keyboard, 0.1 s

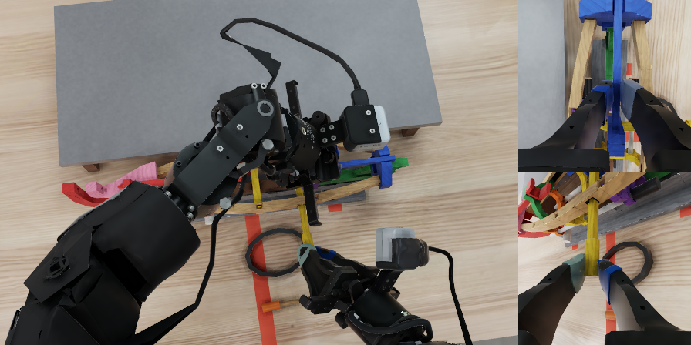R 61 730 98, -56 49 67, 72 69 10, 11. L 90 706 201, 49 87 4, 13 -3 -99, 6. Camera 824, 0 97 26, 100 0 0

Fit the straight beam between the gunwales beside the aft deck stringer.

R> s1 x11 L> d1 x6
